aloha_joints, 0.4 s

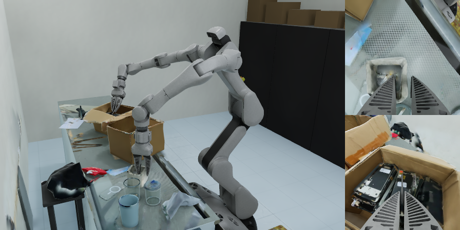R joints 6 -67 -71 -37 43 12 77, 563 -477 150, 36 56 -75, 84 -54 1, 8. L joints -48 38 138 -69 -16 -13 -53, 565 297 63, 0 -1 -100, -82 57 -1, 38. Base. Camera 919 1648 885, -33 -88 -34, -93 36 0
[-0.843, 0.670, 2.407, -1.200, -0.286, -0.220, -0.918, 0.31, 0.105, -1.174, -1.235, -0.644, 0.745, 0.208, 1.335, 0.06, 0.000, 0.000, 0.000]

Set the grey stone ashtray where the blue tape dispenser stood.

[-0.838, 0.666, 2.408, -1.198, -0.284, -0.215, -0.916, 0.00, 0.100, -1.155, -1.235, -0.621, 0.743, 0.221, 1.347, 0.21, 0.000, 0.000, 0.000]
